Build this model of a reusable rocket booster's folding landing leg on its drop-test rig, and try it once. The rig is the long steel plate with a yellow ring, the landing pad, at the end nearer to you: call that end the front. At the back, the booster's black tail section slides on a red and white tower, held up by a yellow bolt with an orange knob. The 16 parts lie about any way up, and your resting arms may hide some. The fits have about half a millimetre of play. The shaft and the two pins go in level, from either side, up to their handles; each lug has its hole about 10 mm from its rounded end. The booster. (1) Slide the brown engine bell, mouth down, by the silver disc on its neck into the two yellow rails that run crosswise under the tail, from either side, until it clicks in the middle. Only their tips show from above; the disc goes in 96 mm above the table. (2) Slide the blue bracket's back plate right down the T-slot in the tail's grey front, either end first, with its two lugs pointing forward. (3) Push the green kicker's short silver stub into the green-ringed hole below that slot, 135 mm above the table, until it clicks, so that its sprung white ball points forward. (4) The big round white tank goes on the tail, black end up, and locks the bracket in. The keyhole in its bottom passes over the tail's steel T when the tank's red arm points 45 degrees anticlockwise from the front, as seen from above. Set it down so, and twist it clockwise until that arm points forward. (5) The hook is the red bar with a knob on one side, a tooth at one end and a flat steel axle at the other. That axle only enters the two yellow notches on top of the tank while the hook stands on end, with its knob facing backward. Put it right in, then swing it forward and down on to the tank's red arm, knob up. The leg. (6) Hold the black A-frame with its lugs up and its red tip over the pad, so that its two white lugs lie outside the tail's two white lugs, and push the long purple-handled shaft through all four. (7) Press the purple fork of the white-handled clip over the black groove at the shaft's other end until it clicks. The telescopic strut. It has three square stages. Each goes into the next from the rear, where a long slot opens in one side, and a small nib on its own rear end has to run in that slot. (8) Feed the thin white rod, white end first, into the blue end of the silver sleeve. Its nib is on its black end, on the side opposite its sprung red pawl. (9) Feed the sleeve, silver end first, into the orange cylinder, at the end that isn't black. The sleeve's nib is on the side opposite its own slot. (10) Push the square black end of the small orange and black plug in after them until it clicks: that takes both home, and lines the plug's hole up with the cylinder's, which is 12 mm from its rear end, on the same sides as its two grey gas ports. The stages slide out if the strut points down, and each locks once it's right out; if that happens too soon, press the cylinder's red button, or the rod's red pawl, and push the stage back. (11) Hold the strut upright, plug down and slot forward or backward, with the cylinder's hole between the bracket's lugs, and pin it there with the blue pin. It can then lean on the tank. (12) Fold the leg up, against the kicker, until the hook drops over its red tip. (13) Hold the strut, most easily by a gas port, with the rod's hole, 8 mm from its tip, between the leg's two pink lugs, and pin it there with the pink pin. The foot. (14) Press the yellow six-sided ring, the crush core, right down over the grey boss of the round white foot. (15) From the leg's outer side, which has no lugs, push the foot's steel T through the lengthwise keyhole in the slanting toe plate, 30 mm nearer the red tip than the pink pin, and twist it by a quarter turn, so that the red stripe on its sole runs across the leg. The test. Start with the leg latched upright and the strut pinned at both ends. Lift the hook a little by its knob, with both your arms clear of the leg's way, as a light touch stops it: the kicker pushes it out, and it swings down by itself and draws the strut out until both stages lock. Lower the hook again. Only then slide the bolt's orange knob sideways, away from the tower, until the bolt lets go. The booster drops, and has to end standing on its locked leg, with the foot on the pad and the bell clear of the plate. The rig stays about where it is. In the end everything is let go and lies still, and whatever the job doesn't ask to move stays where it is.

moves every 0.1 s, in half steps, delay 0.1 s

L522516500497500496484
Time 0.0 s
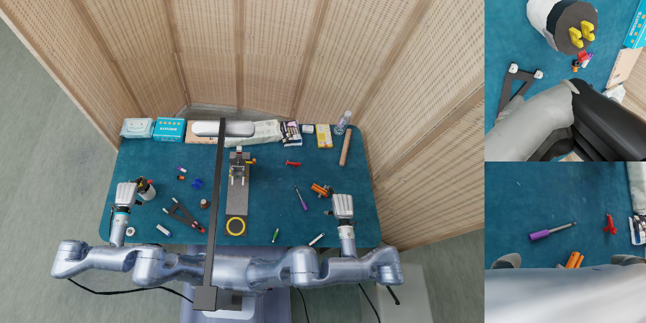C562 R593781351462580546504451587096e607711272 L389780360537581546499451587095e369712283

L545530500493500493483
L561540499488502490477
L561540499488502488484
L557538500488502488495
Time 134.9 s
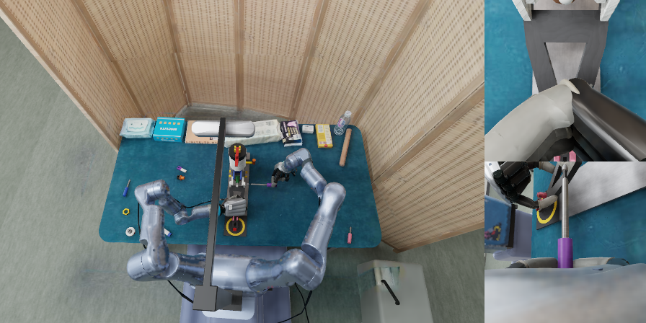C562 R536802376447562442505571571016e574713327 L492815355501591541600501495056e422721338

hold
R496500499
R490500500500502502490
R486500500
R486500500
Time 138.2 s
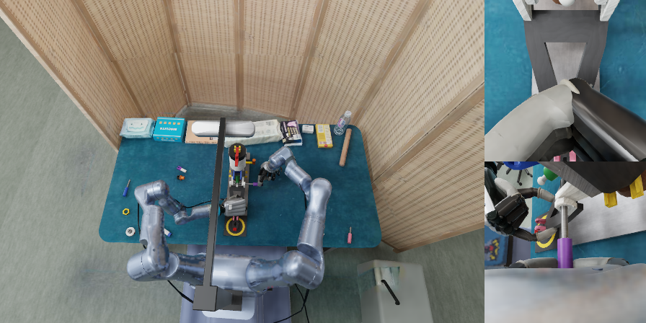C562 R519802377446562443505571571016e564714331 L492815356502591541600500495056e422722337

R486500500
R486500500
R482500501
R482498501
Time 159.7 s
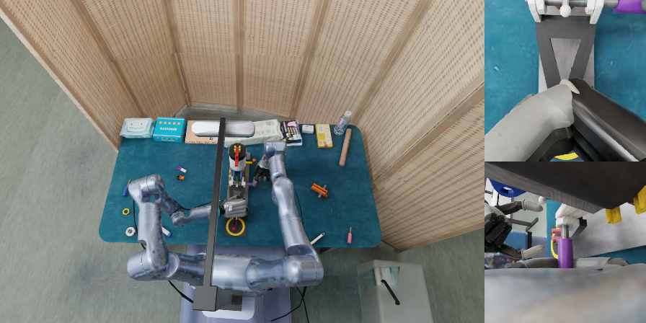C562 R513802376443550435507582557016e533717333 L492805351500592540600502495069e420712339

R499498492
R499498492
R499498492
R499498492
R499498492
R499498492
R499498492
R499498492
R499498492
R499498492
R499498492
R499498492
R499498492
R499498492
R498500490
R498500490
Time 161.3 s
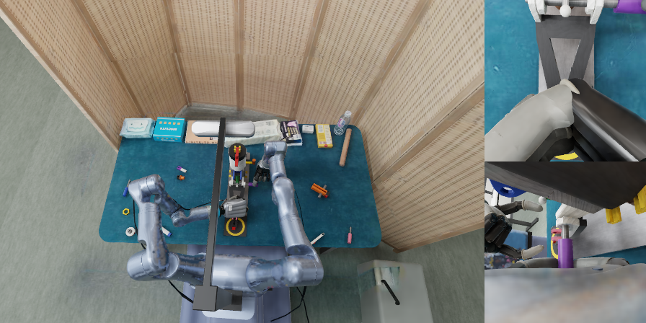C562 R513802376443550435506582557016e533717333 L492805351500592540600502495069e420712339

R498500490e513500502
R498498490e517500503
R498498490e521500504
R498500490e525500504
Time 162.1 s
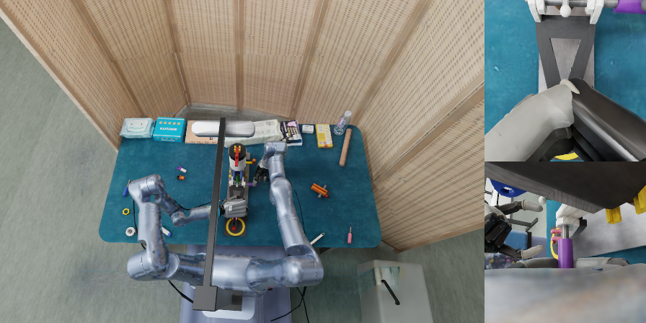C562 R513802376443550435507582557016e531717333 L492805351500592540600502495069e420712339

R498500490e527500505
R498498490e527500505
R498498490e527500505
R498500490e527500505
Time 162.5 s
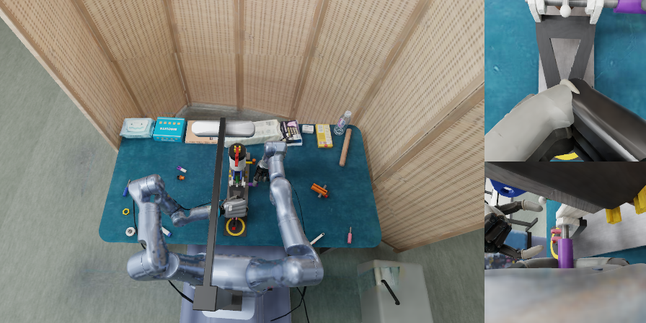C562 R513802376443550435507582557016e531717333 L492805351500592540600502495069e420712339

R498500490e527498505
R498500490e527498505
R498500490e527498505
R498498490e527498505
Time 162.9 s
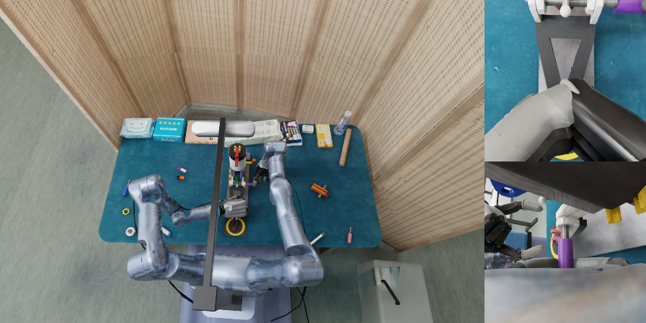C562 R513802376443550435507582557016e531717333 L492805351500592540600502495069e420712339

R498498490e527498505
R498500490e527498505
R498496486492500501490e538498508
R498496486492500501490e538498508
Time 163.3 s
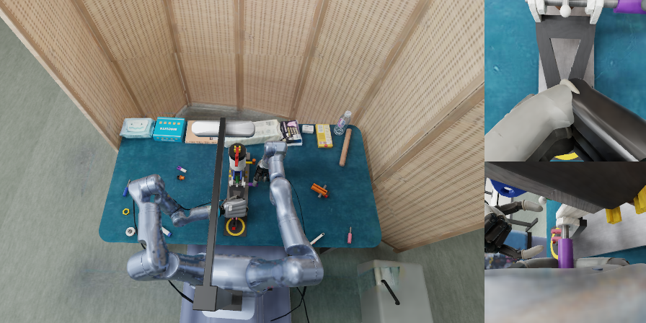C562 R513802376443550435507582557016e531717333 L492805351500592540600502495069e420712339

R500498486e525498504
R500498488
R500498488
R500498488
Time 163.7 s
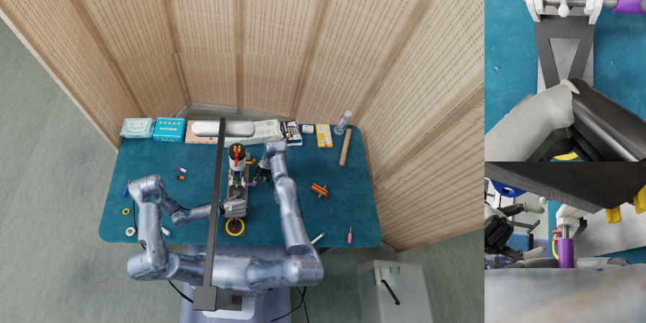C562 R513801376442549435506582556016e535717333 L492805351500592540600502495069e420712339

R500500488
R500500488
R500498488
R500498488
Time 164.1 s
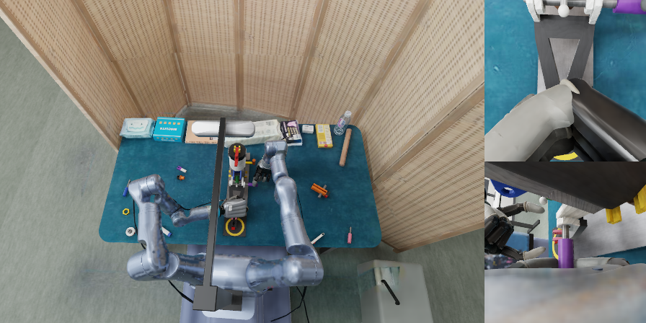C562 R513801376442549435506582556016e535717333 L492805351500592540600502495069e420712339

R500500488
R500500488
R500500488
R500500488
R500498488
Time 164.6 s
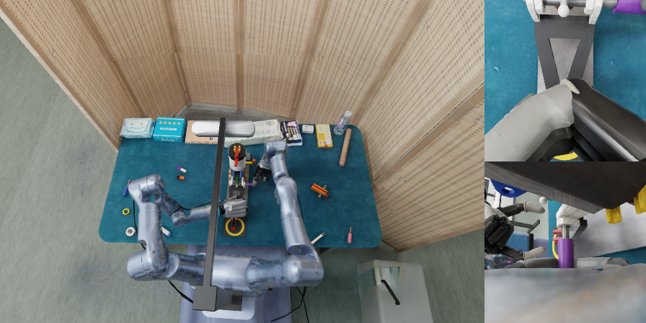C562 R513801376442549435506583556016e535717333 L492805351500592540600502495069e420712339

R500498488
R500500488
R500500488
R500500488
R500500488
R500500488
R500500488
R500500488
R500500488
R500500488
R500500488
R500500488
R500500488
R500500488
R500500486
R500500486
R500500486
R500500486
R500500486
R500500486
R500500486
R500500486
R500500486
R500500486
R500500486
R500500486
R500500486
R500500486
R500500486
R499496484494500501490
R499496484494500501490
R499496484494500501490
R499498484494500501490
R499498484
R499498484
R499498484
R499498484
R499498484
R499498484
R499498484
R499498484
R499498484
R499498484
R499498484
R499498484
R499498484
R499498484
R499498484
R499498484
R499498484
R499498484
R499498484
R499498484
R499498484
R499498484
R499498484
R499498484
R499498484
R500500488500498500490
R499500492498498498490
R500500490506500499490
R499502492512500498490
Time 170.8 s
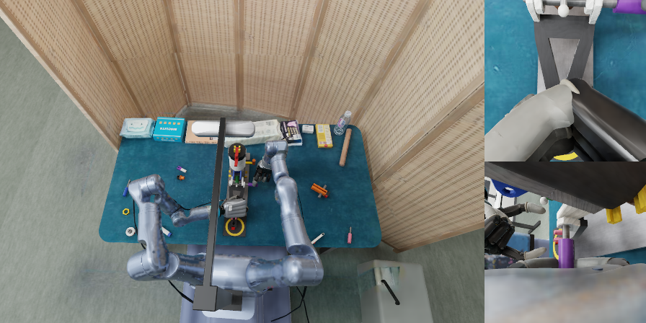C562 R513801376442548435505582556016e533717333 L492805351500592540600502495070e420712339

R497502494516502497490e390502463
R495500495516504497490
R493498495516502499490
R491498495516500499490
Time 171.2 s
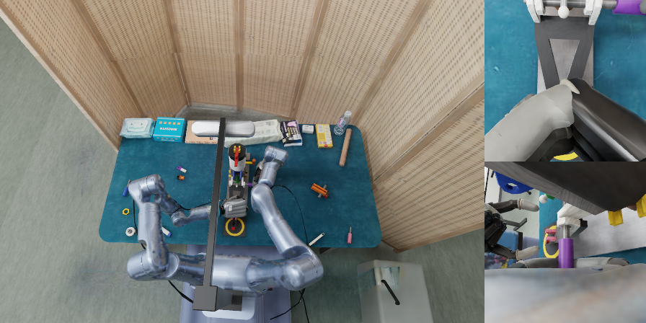C562 R513802376443558442507574567016e513718326 L492805351500592540600502495070e420712339

R489498496516500499490
R487498494506500501490
R485498495494500503490e503480508
R485498497492500503490e510478510
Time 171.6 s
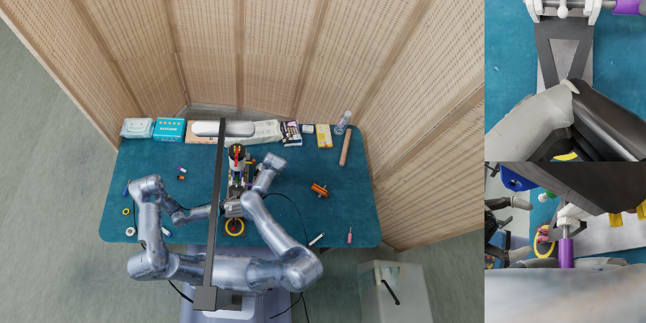C562 R512802376443562446508570571016e507718322 L492805351500592540600502495070e420712339

R489498496
R491498497
R491498497
R493498497
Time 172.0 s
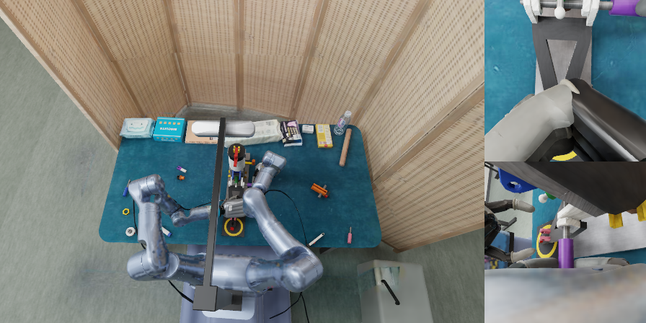C562 R512802376443561445508571570016e507716323 L492805351500592540600502495070e420712339

R493498497
R491498497
R491498497
R493498497
R493498497
R491498497
R491498497
R493498497
R494498491504500499490
R497498484508500499490
R497498484
R495502485506498501490
R494504487512498500490e469482475
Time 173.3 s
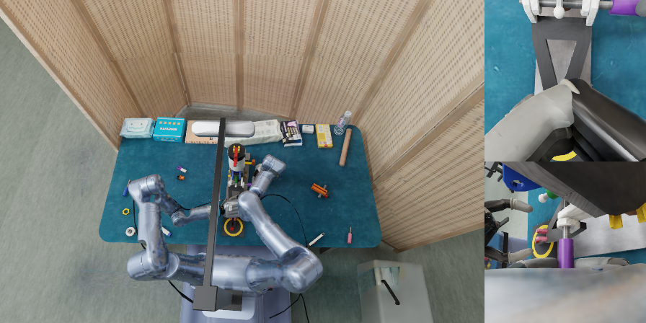C562 R511801376443565449508566575016e504716320 L492805351500592540600502495070e420712339

R493502485496500499490e496472501
R493498483478500502490
R496496487472496503490
R498494490472496503490
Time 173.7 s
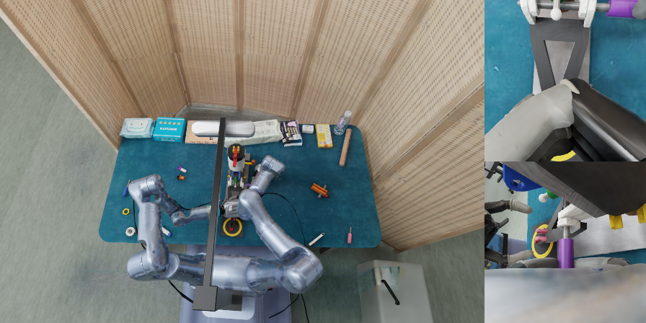C562 R511801375442561446509570571016e506713322 L492805351500592540600502495070e420712339

R499498492474496501490
R499500492476496500490
R499502492496496501490
R500502490516496499490
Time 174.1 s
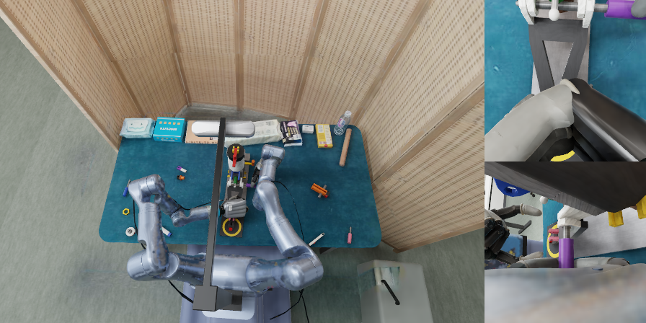C562 R510802375442554439507578562016e515714328 L492805351500592540600502495070e420712339

R498500490516502497490
R497496492508502499490
R498498490e487484494
R498498490e496484499
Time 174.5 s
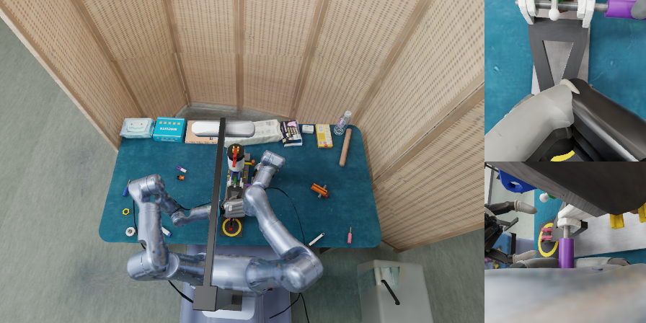C562 R510802375443560444508571570016e507712323 L492805351500592540600502495070e420712339

R498498490
R498498490
R498498490
R499498492
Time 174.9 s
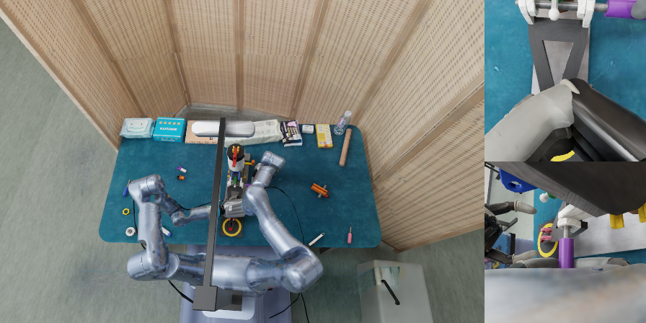C562 R510802375443560445508571570016e507711323 L492805351500592540600502495070e420712339

R499498492
R498498490
R498498490
R498498490
R498498490
R498500490
R499500492
R501498496498500500518
R504498499498498500518
R504498497498500500512
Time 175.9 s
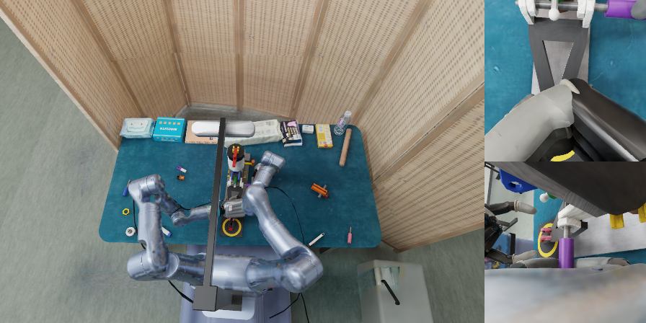C562 R510801375443560444507572569020e507711323 L492805351500592540600502495070e420712339

R508500501
R510500500
R508498501
R509498503
R511500502
R508500501
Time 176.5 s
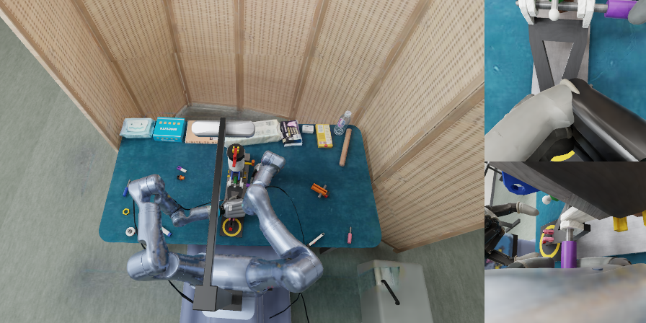C562 R510801374442559444507572569024e508711324 L492805351500592540600502495070e420712339

R507500503
R505500503
R503498504
hold
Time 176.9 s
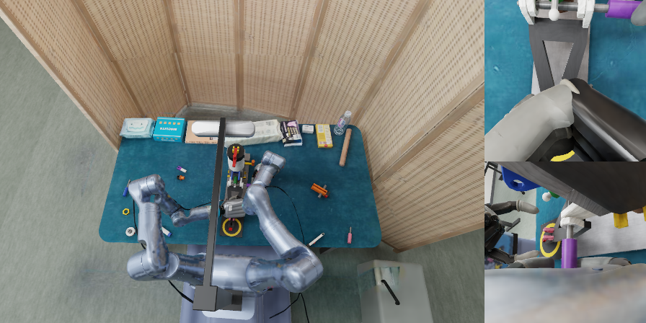C562 R510801374442559444507572569024e508711324 L492805351500592540600502495070e420712339

hold
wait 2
R503502506508496497500
R506504509517494495500
R499504506512498498500
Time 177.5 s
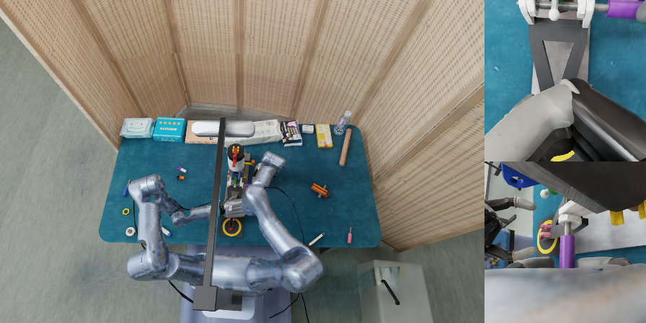C562 R512802376446564446507568573024e506711323 L492805351500592540600502495070e420712339

R496502501
hold
R496500499
R496500499
hold
R498502498500500500473
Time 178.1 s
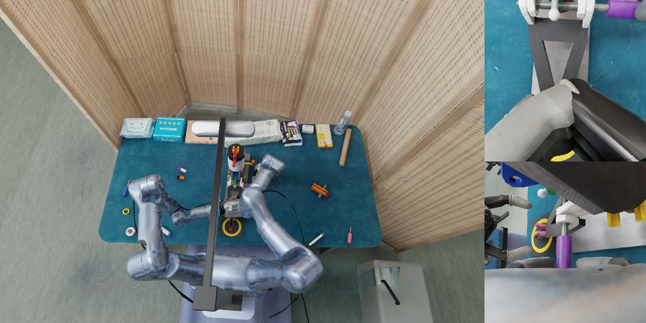C562 R512802376446565447507567574024e504711321 L492805351500592540600502495070e420712339

R498500500500500500473
R500500500500500500488
R500500500500500500488
R500500500500500500488
R498500500506500499490
R496500501512500500490
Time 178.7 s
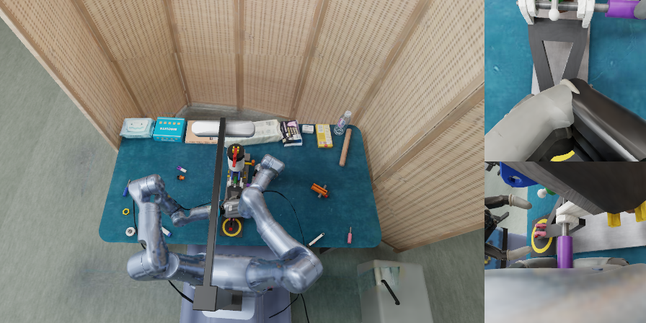C562 R511802376446565447507566575016e504711321 L492805351500592540600502495070e420712339

R494500501514502500490
R494500501514502500490
R496500501502500500490e500482502
R494500501486502502490e527480526
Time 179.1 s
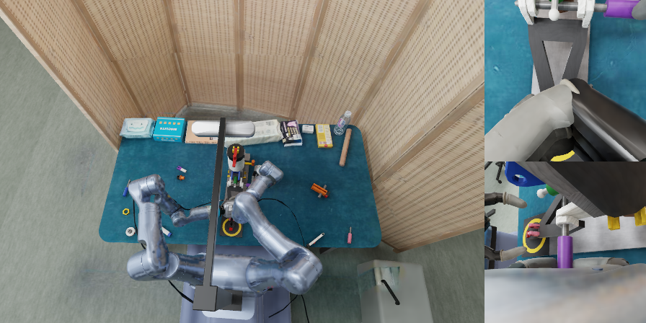C562 R511802376446570453508560579016e501710318 L492805351500592540600502495070e420712339

R494500501478500504490
R494500501478498504490
R494500499492498501490
R494500499508498501490
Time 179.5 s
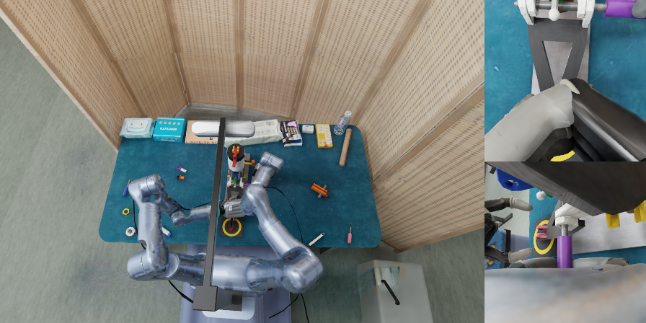C562 R511802376445563445508569572016e506709323 L492805351500592540600502495070e420712339

R494500499508500501490
R494500499
R494500499
R494500499
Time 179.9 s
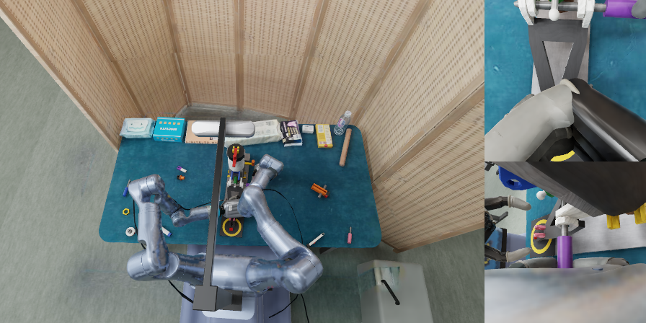C562 R511802376446565447508566574016e504708321 L492805351500592540600502495070e420712339

R494500499
R496500499
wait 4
R496500501506500501490
R494500501512500500490
R492500499514500500490
R492500499514500500490
R498500500500502500490
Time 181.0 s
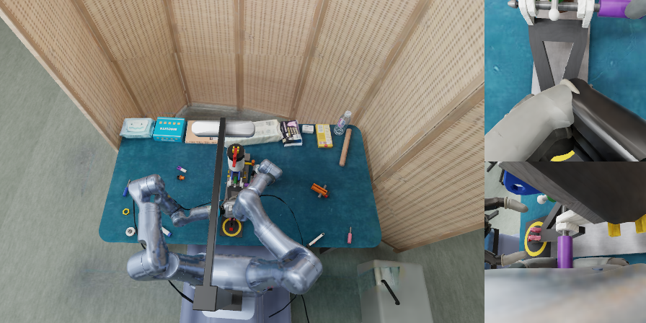C562 R509802376446569453507560580016e501708318 L492805351500592540600502495070e420712339

R502500500486502500490e527490526
R502500500482498499490e536492532
R504500499484498499490
R508500499492498499490
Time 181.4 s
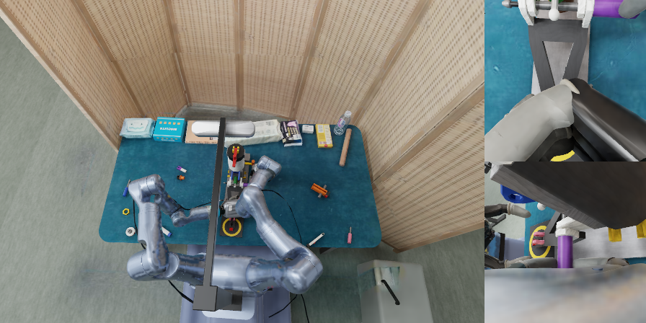C562 R508802376445565448507566575016e503707321 L492805351500592540600502495070e420712339

R508500499
R506502499
R506502499
R506500499
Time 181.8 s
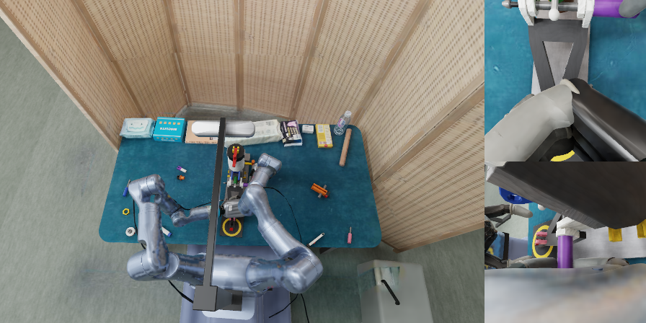C562 R508802376445564446507568573016e505707322 L492805351500592540600502495070e420712339

R506500499
R506500499
R506500499
R506500499
R504500499
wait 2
R500502500494500499490
R498502500488500500490
R496500501496498499490
R494500501506498499490
R492500501508500501490
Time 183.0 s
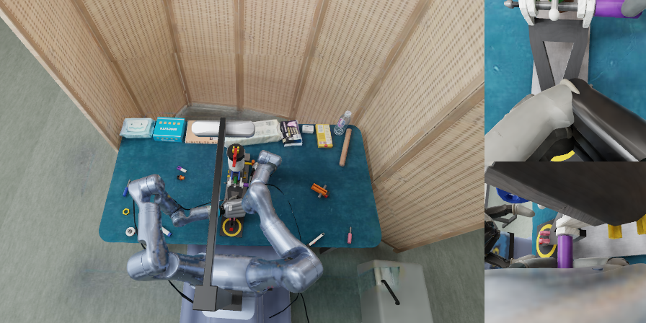C562 R508802376445562444507570571016e508708324 L492805351500592540600502495070e420712339

R490502502506500501490
R490502502
R490500502
R492500501
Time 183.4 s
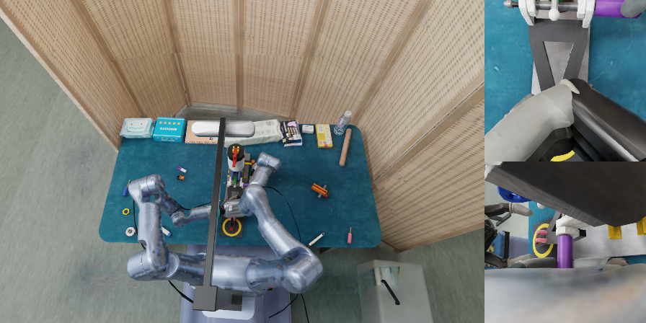C562 R508802376446564446508568573016e505707322 L492805351500592540600502495070e420712339

R492500501
R494500501
R496500501
R496500501
R496500501
R496500501
R496500501
R496500501
R496500501
R496500501
R496500501
R496500501
R496500501500500502524 L497480484499500496500
R496500501500500502524 L495460470499500494500
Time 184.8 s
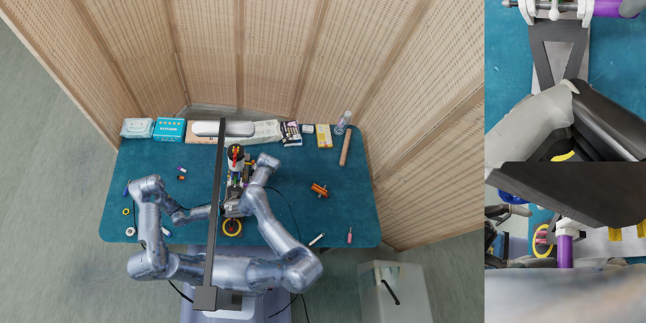C562 R508802376446564446507568573016e505707322 L492804350501591541600501495071e419713338

R508486513500502500514 L482488456498498488500
R531470527502500498505 L470524446495498483500
R536468530 L461540454494498487500
R523484516 L462542468498496488500
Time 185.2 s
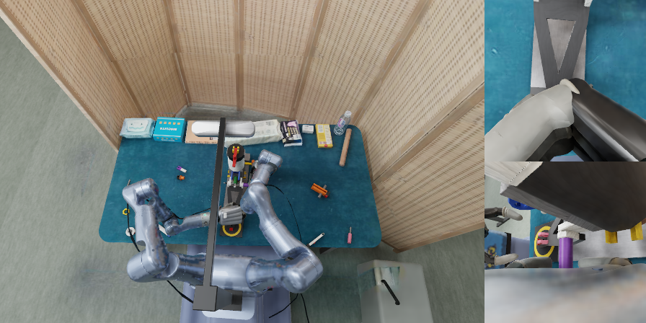C562 R509798379445564446506568573029e507706324 L489803341510592539600492495071e413718336

R511496504 L462548468500498488500
R506498501 L462550468498498490500
R506498501 L468548481499498492500
R506498501 L477544486499498494500
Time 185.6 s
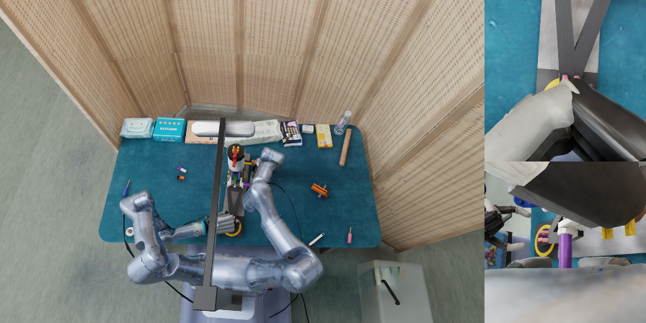C562 R510797380445564446506568573029e509705325 L482812334518591537598483496071e408731330

R507500503 L482540491501498496500
R507500503 L486530492
L491524497
L498520500
